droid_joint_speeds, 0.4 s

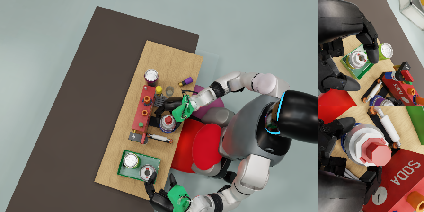R joints -30 -18 53 4 19 43 -26, 298 42 72, -8 71 -70, 99 12 0, 63, tips -1 48 136, -4 122 128, -42 41 60. L joints 5 26 40 -26 12 39 -55, 244 245 210, 25 -84 -48, -96 -27 -3, 44, tips 2 -58 132, -2 -112 127, -42 -41 59. Camera 259 236 1110, 9 -24 -97, -93 -36 0

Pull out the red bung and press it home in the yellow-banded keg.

[0.00, 0.00, 0.00, 0.00, 0.01, 0.00, 0.00, 0.79, 0.000, 0.000, 0.000, 0.000, 0.000, 0.000, 0.000, 0.000, 0.000, 0.36, -0.24, -0.10, -0.69, -0.23, 0.06, -0.33, 0.62, 0.001, -0.006, -0.001, 0.001, 0.004, -0.001, 0.000, 0.000, 0.000]
